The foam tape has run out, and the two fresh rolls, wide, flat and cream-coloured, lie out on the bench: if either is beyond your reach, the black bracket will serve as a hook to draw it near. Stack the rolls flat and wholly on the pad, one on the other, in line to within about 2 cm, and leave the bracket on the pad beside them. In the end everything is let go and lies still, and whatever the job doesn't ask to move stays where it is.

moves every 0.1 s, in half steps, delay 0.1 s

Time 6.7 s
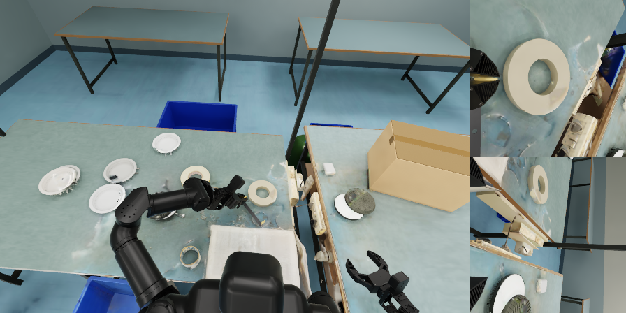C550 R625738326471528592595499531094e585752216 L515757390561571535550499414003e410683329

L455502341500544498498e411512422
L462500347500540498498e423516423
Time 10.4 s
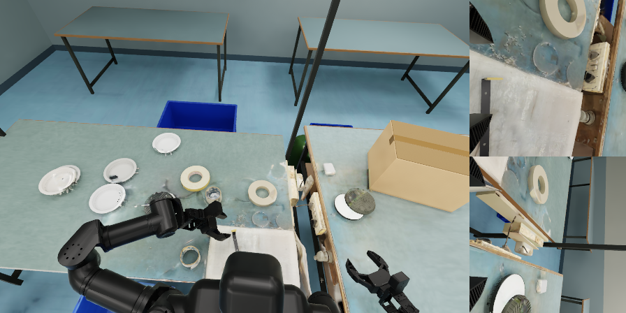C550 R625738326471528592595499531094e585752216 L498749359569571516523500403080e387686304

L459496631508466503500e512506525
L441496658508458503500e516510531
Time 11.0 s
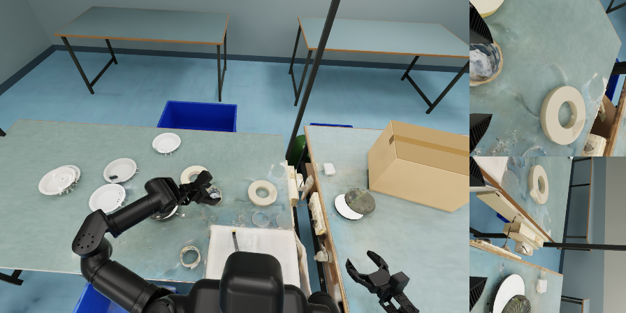C550 R625738326471528592595499531094e585752216 L476746408551569552566508425080e393690314

L378522642496444498500e527536538
L376534618494444496500e528540532
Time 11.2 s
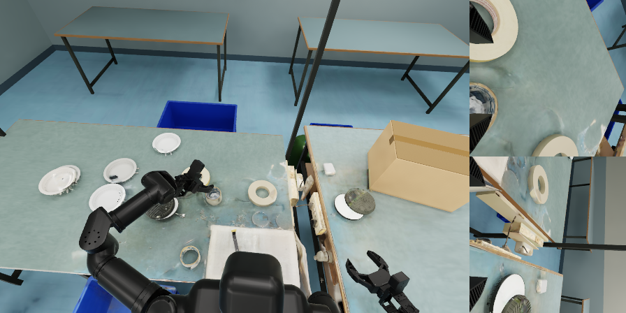C550 R625738326471528592595499531094e585752216 L464748423540569560579507440080e396694317

L378548590490448495500e524540526
L387556562488454495500e523538522
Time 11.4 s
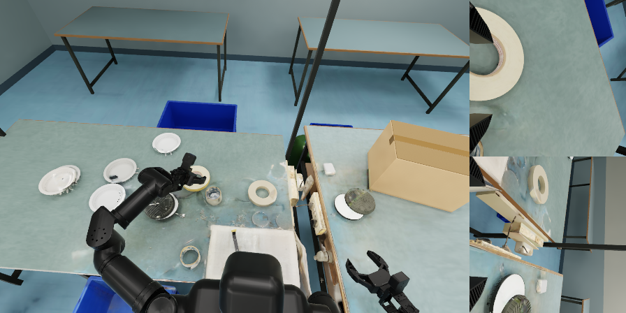C550 R625738326471528592595499531094e585752216 L451752433529570565589505455080e398697320

L407554540488462495500e519534517
L430548521488472495500e513528511
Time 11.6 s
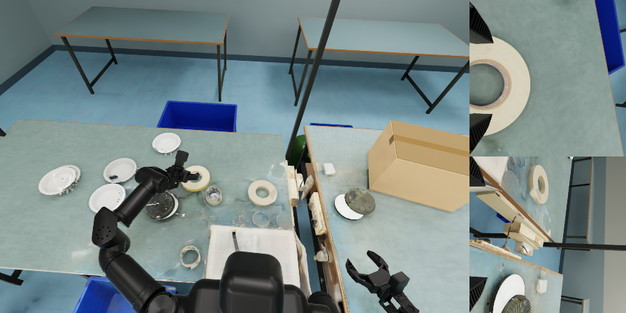C550 R625738326471528592595499531094e585752216 L441757438520572566595502468080e400701322

L457532511492482495500e510518507
L482514505498492498500e504508502
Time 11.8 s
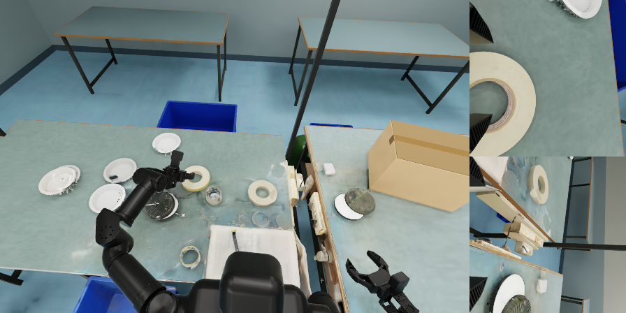C550 R625738326471528592595499531094e585752216 L436760439517574565597499475080e401702323

L496506500
hold
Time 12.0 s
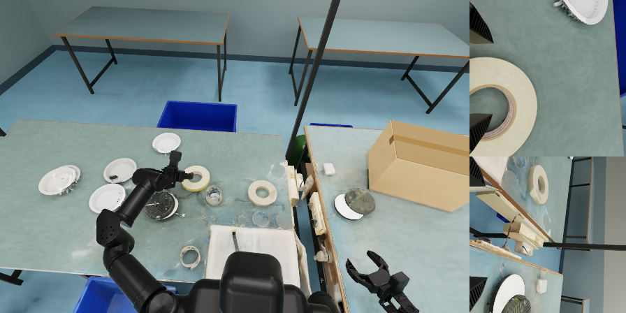C550 R625738326471528592595499531094e585752216 L436761439517574565597499476080e401703323

hold
hold
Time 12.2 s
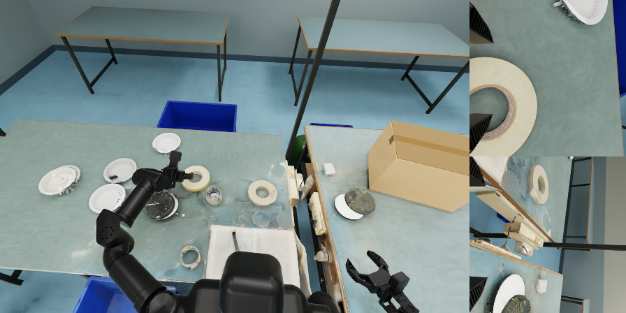C550 R625738326471528592595499531094e585752216 L436761439517574565597499476080e401703323

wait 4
L500510506
L499522512
L497528512
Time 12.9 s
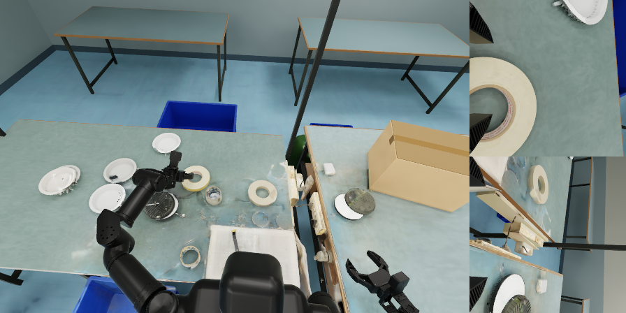C550 R625738326471528592595499531094e585752216 L436763440517574565597499476080e402704323

L497530512
L497528512
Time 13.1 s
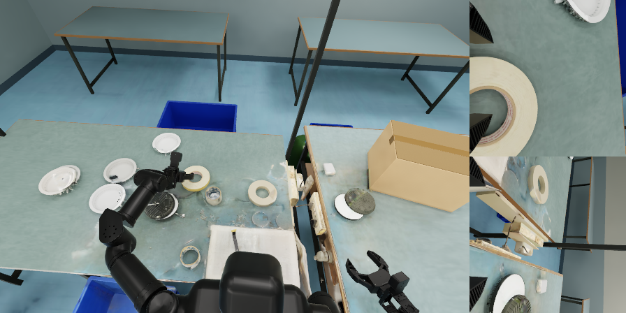C550 R625738326471528592595499531094e585752216 L436765442517574565597499476080e403705324

L497530512
L497528512498500500500
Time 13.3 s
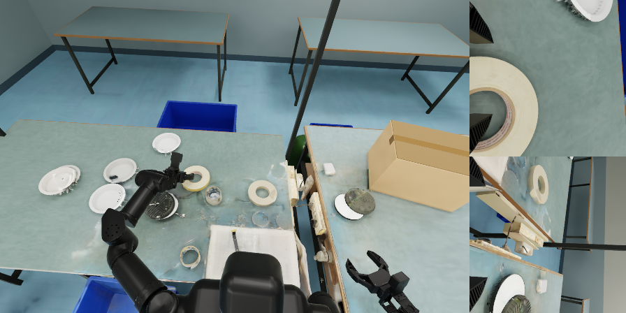C550 R625738326471528592595499531094e585752216 L436768443517574565597499476080e404706325

L497530512
L497528514
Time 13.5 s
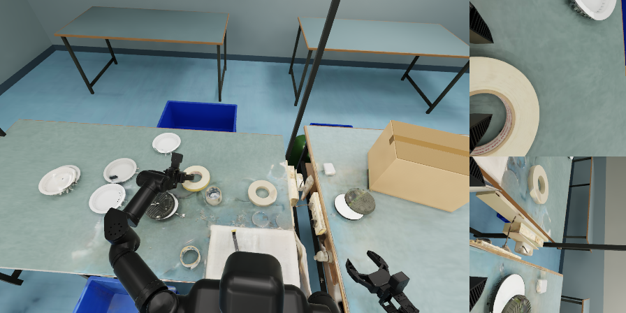C550 R625738326471528592595499531094e585752216 L436770444517574565597499475080e406706326

L495524510498500502486
L498518506498500502486
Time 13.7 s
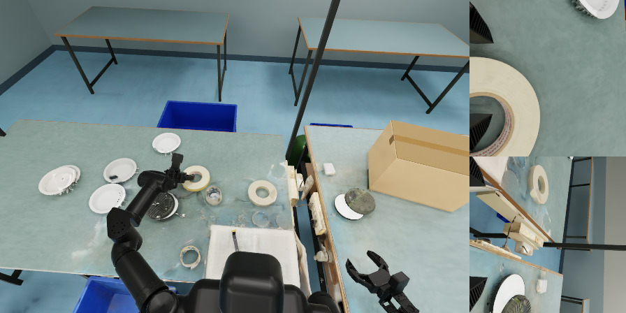C550 R625738326471528592595499531094e585752216 L436773445517574565597499475078e407707327

L498508504500500500479
L498502502500500500485
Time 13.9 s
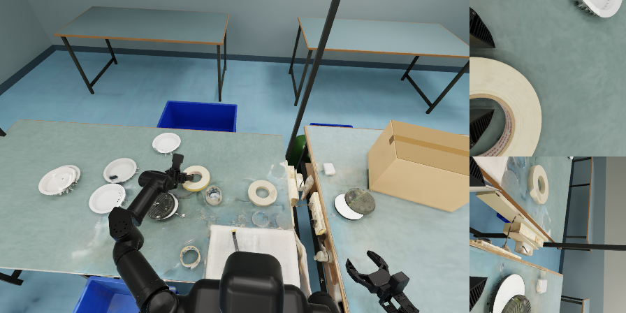C550 R625738326471528592595499531094e585752216 L436774446517574565597499475066e408707328

L496500500500500500483
L496500500500500500488
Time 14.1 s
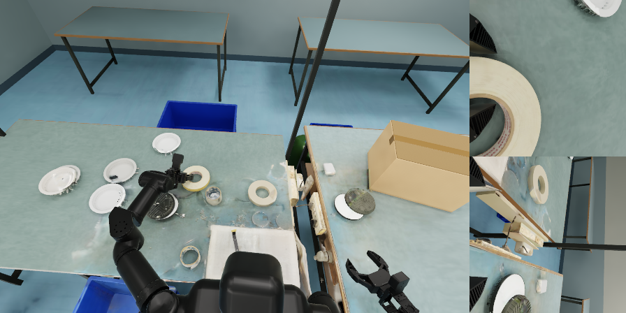C550 R625738326471528592595499531094e585752216 L435774446517574565597499475054e408707328

L498498500500500500484
L500496500500500500488
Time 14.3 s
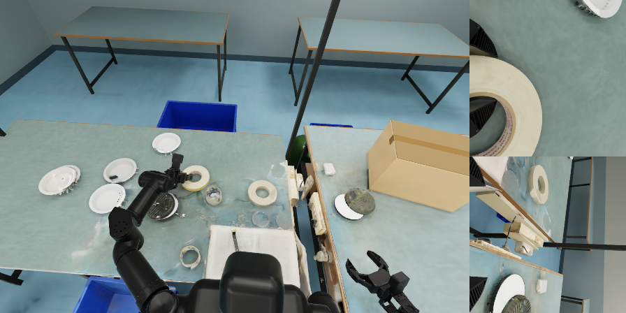C550 R625738326471528592595499531094e585752216 L435774446517574565597499475050e408707328

L500496500500500500479
L500494500500500500479
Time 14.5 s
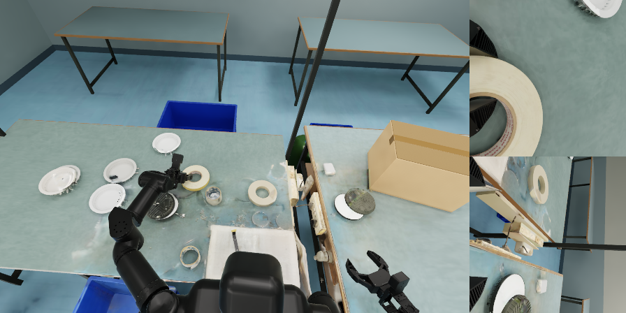C550 R625738326471528592595499531094e585752216 L435774446517574565597499475050e408707328

L500472500500500500479
L500450502
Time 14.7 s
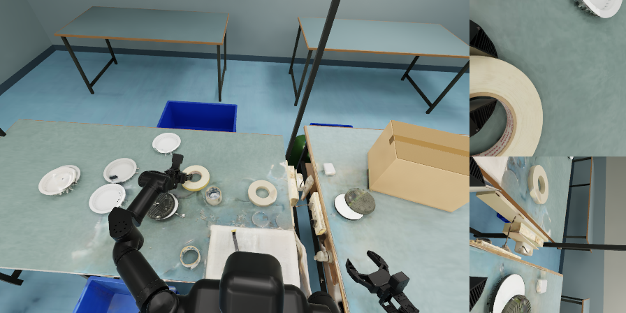C550 R625738326471528592595499531094e585752216 L435773445517575564597499475050e407707328

L508418499
L515402491
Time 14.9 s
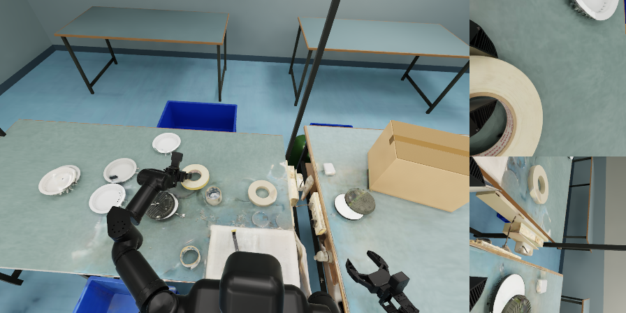C550 R625738326471528592595499531094e585752216 L435767444517575564597499476050e406704327

L521394489
L521394489
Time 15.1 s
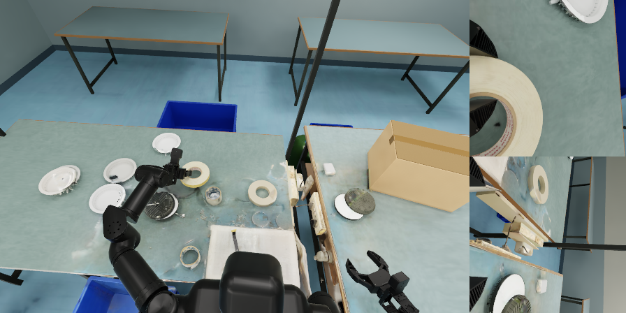C550 R625738326471528592595499531094e585752216 L437757443517575564597499476050e405701327

L512432495
L504470502
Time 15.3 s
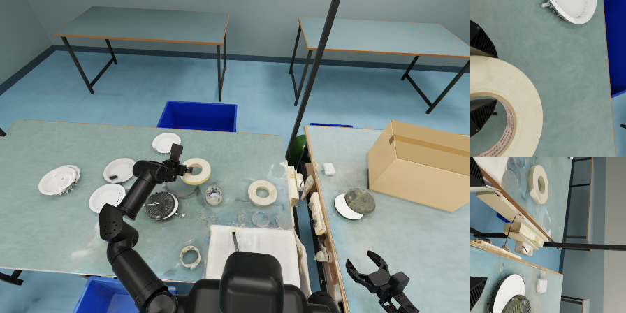C550 R625738326471528592595499531094e585752216 L439749442517574565597499475050e405698327

hold
hold
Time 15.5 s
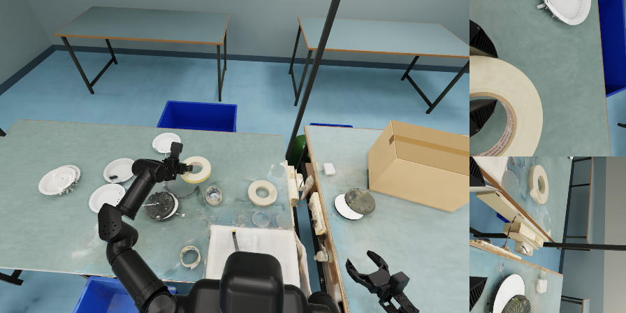C550 R625738326471528592595499531094e585752216 L439749442517575564597499475050e405698327

hold
L516496499502504502490e504498502
L562492496504514502490e509496509
L627490489506528502490e519494515
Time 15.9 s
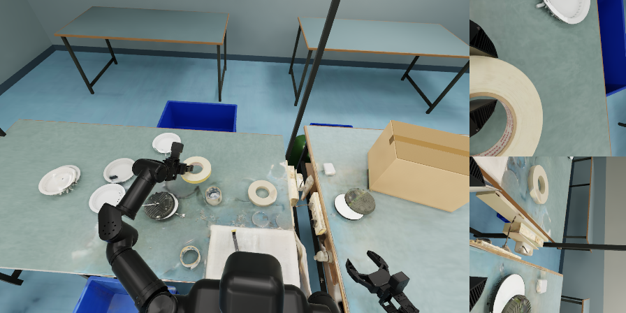C550 R625738326471528592595499531094e585752216 L443749442518574565596500472050e406697327

L688488471508542503490e527490522
L729494442510554503490e530488524
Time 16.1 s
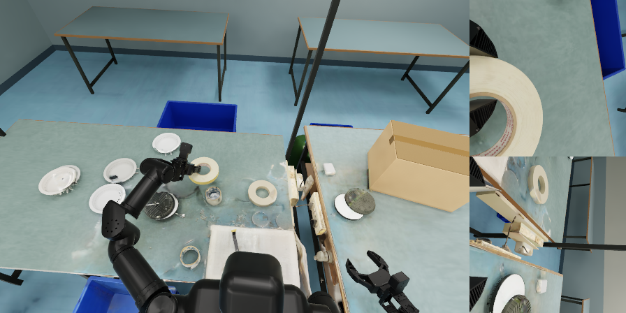C550 R625738326471528592595499531094e585752216 L461748439527573563591502459050e408697329

L751502405510562503490e534486524
L758514363506566502490e540484527
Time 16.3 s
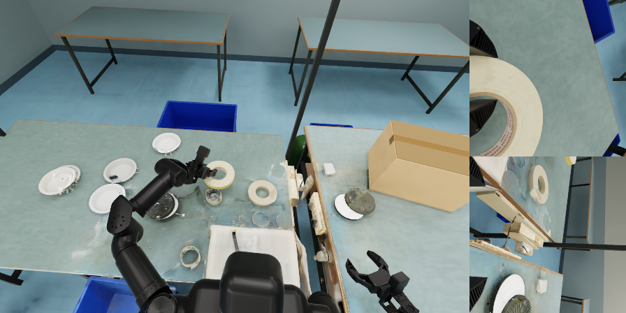C550 R625738326471528592595499531094e585752216 L486748431539571559581505441050e412695332

L749524323504568502490e542480527
L721536291500570502490e543478523
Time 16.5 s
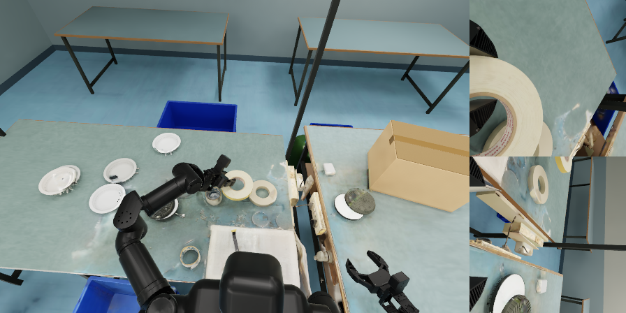C550 R625738326471528592595499531094e585752216 L512749414552570549564506424050e416693334

L680546270496568504490e543478521
L636548265494560504490e539478519
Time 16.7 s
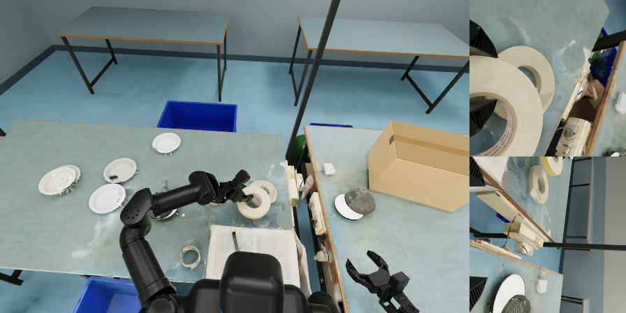C550 R625738326471528592595499531094e585752216 L531754391561571535544506410050e420691337

L595546278492552503490e535480514
L557540307490544505490e529484512
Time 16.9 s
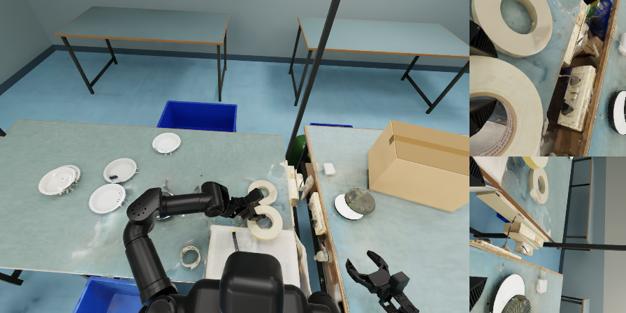C550 R625738326471528592595499531094e585752216 L542759368566572520526503404050e424689338

L532530352492534503490e524488508
L516516411494520502490e514492505
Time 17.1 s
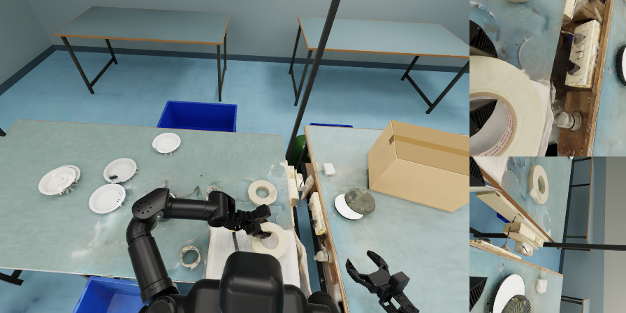C550 R625738326471528592595499531094e585752216 L546762352567574510514500401050e426688339

L504508464498508502490e506496502
L500500494
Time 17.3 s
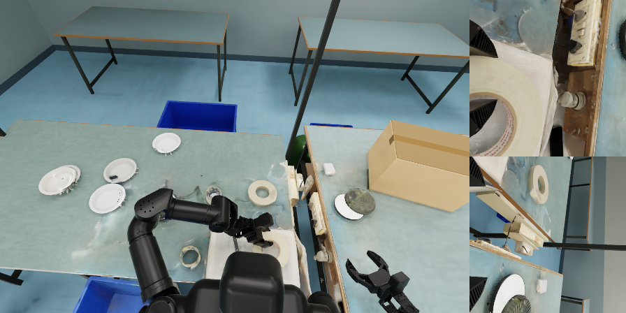C550 R625738326471528592595499531094e585752216 L546763348567574507510499401050e427688339

hold
hold
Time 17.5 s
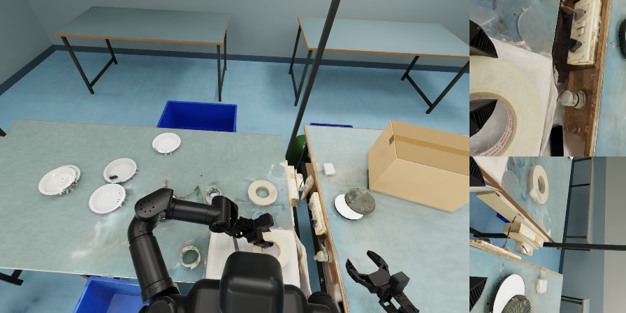C550 R625738326471528592595499531094e585752216 L546763348566574507510500401050e427688339

hold
L500512498
L500524498
L502522496
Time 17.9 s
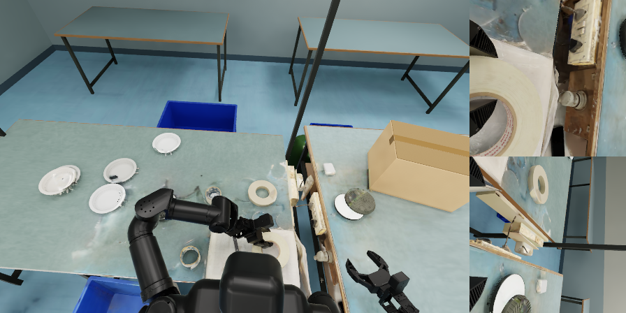C550 R625738326471528592595499531094e585752216 L546765348566575507510500400050e427688340

L502522498
L502524500
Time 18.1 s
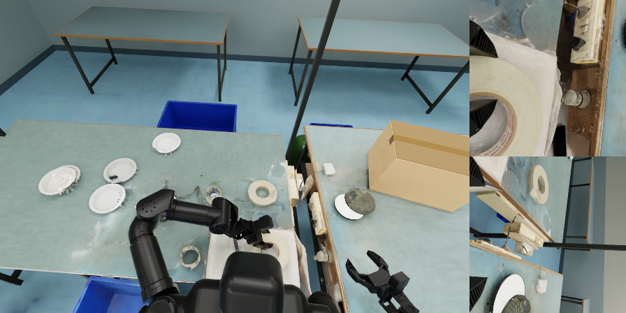C550 R625738326471528592595499531094e585752216 L546766347566575507510500400050e427690340

L500522500
L502516500
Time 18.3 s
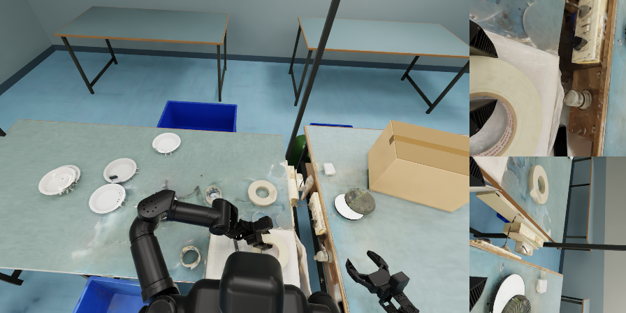C550 R625738326471528592595499531094e585752216 L546769347566575507510500400050e427691340

L502514500
L502510498498500498526
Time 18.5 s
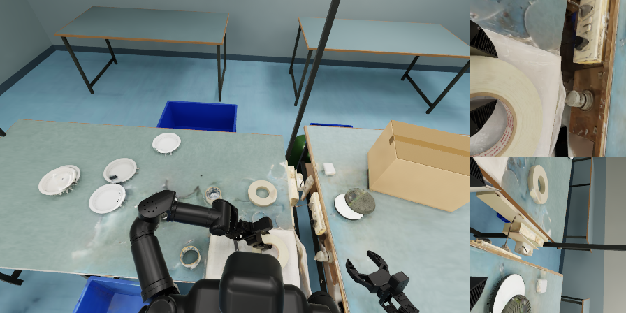C550 R625738326471528592595499531094e585752216 L546770347566575506510500400051e428692340

L502504500498500498526
L500500502498498500523
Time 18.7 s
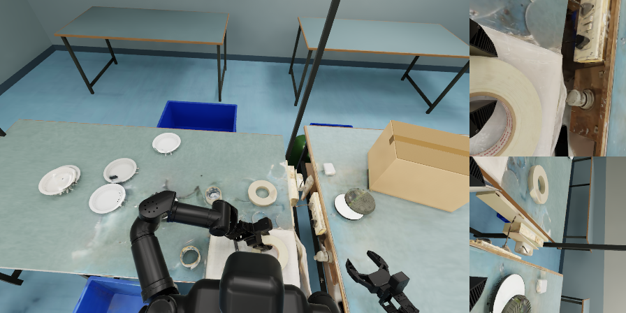C550 R625738326471528592595499531094e585752216 L546770347567574506510500400065e427692340

L500502502500498500510
hold
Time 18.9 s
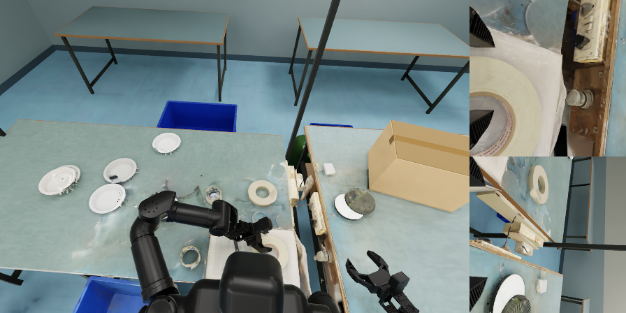C550 R625738326471528592595499531094e585752216 L546770347567574506510499401075e427692340

hold
hold
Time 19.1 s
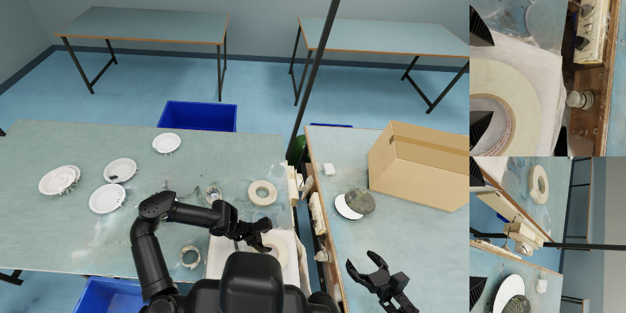C550 R625738326471528592595499531094e585752216 L546770347567574506511499401075e427692340

hold
L500470500
L500440500
L466426500502500498505
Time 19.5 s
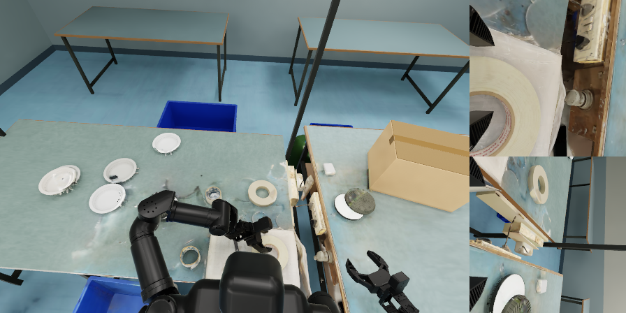C550 R625738326471528592595499531094e585752216 L546765347567574506511499401075e426689339

L430432495502502500505
L412438492500500500504
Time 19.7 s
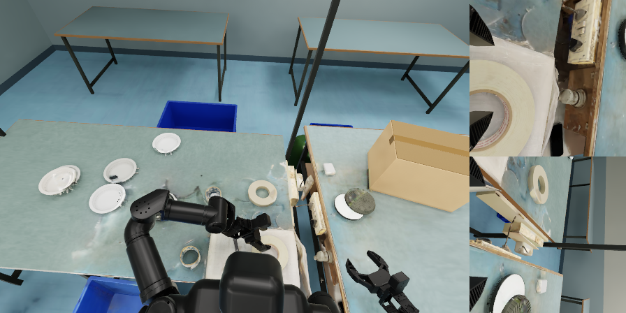C550 R625738326471528592595499531094e585752216 L539759346567574506510499401078e419686336

L414434492
L412436492
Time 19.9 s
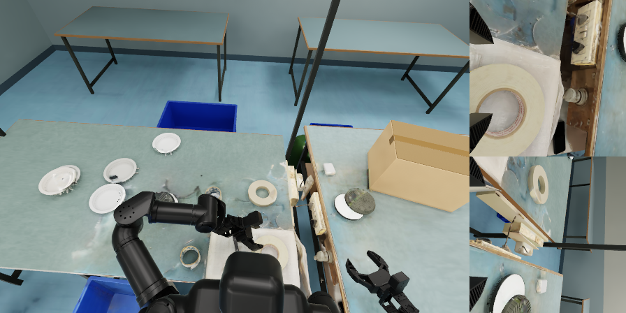C550 R625738326471528592595499531094e585752216 L530753345567574506511498401079e410683329

L414436492
L414436492
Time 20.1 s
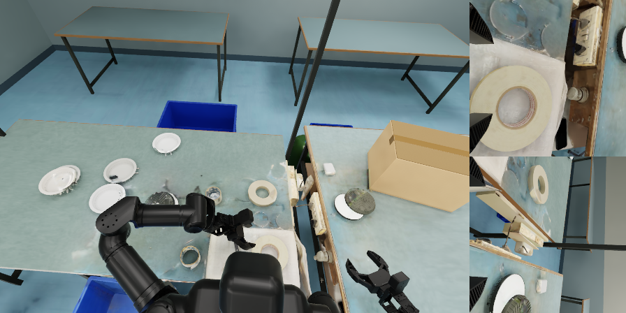C550 R625738326471528592595499531094e585752216 L521747344567574506510498401079e402681322

L414436492
L414436494
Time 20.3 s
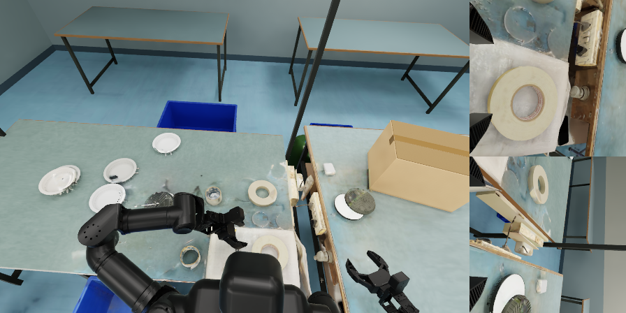C550 R625738326471528592595499531094e585752216 L512741343567574505510498401079e395680314

L414436494
L450460499
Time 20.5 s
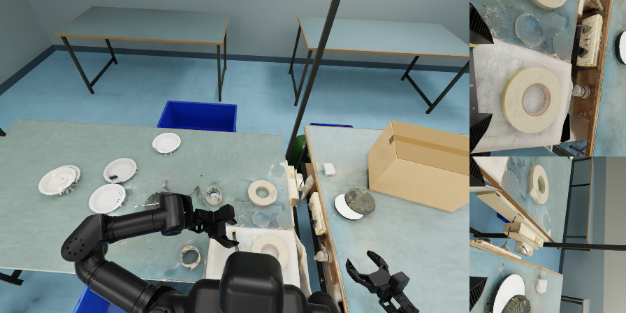C550 R625738326471528592595499531094e585752216 L502734342567574506510498401079e389681305

L486484503
hold
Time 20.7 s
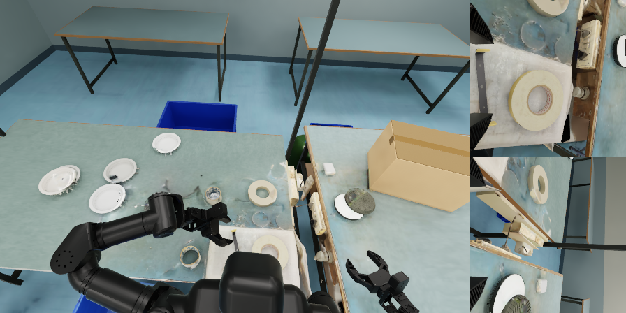C550 R625738326471528592595499531094e585752216 L502733343567574506511499401079e388681303

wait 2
R500500502e504498500
R502498506500498498500e512496499
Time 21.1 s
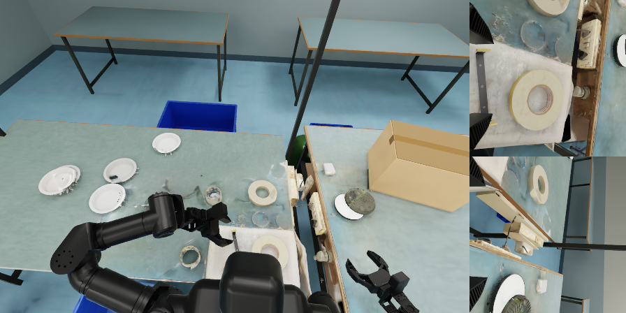C550 R625738327471527592595499531094e586752216 L502733343567574506511499401079e388681303

R501494510498494498500e526490500
R503492516498492496500e538486501
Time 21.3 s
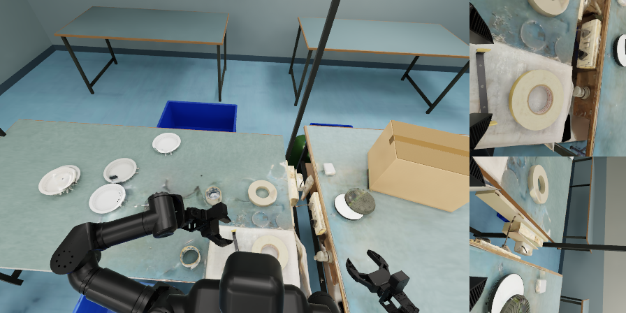C550 R625737328469528591595498533094e588751216 L501733343567574506511499401079e388681303

R504490522498490496500e548480501
R502490530496488494500e560474502
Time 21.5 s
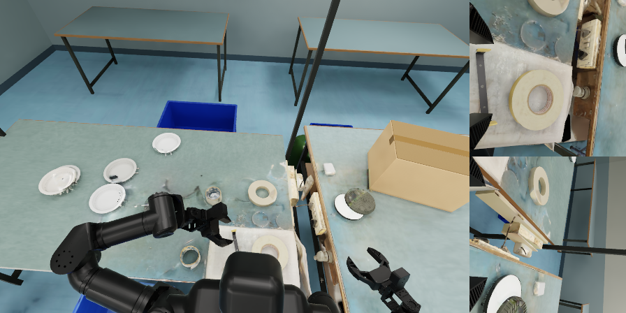C550 R626736331466529589593496537094e594748216 L501733343567574506511499401079e388681303

R500488536494486494500e570466507
R497486540494484494500e575460511
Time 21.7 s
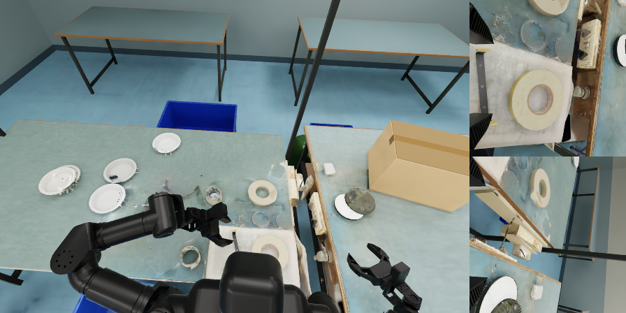C550 R626734333463531588591495540094e600746217 L501733343567574506511499401079e388681303

R495486546495482492500e579454515
R490488551493482491500e583446522
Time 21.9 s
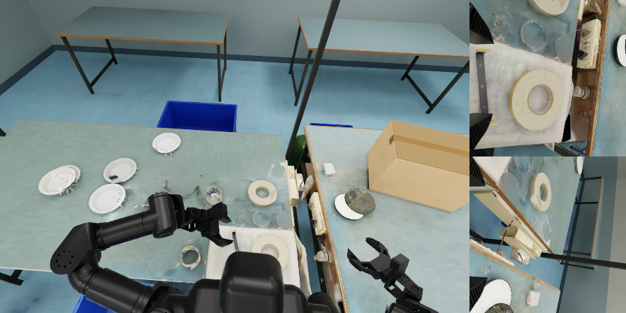C550 R625732338459534585589493546094e608741218 L501733343567574506511499401079e388681303

R486490557491480491500e586438530
R482490561491480491500e585432540
